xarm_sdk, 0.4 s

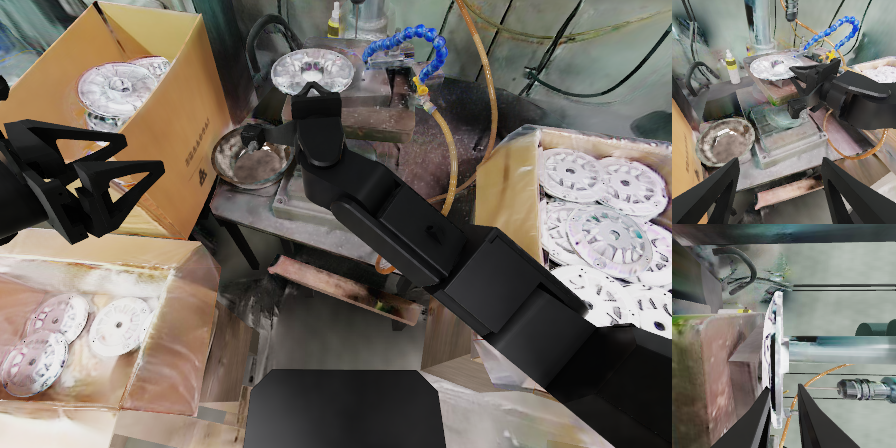R 632 65 367, 99 14 -4, 4 0 100, 19. L 438 241 433, 76 -54 -35, -58 -81 -1, 63. Base. Camera 218 25 668, 51 0 -86, 1 -100 0
right.set_servo_cartesian([632.3, 64.5, 367.4, 92.2, -0.5, 97.9])
right.set_gripper_position(165)
left.set_servo_cartesian([438.1, 241.1, 433.0, -179.0, -69.5, -36.4])
left.set_gripper_position(533)
base.move(0.0, 0.0, 0.0)

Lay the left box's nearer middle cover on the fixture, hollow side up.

right.set_servo_cartesian([605.8, 56.9, 363.3, 92.6, 0.4, 97.1])
right.set_gripper_position(168)
left.set_servo_cartesian([438.0, 240.9, 433.1, -179.1, -69.5, -36.3])
left.set_gripper_position(543)
